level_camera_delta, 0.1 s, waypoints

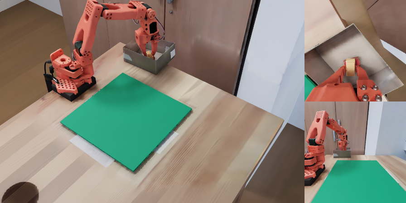R -7 637 855, 4 100 0, 92 -3 39, 14. Camera 671, 0 71 71, 100 1 0

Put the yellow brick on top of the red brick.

R499503500500500499486
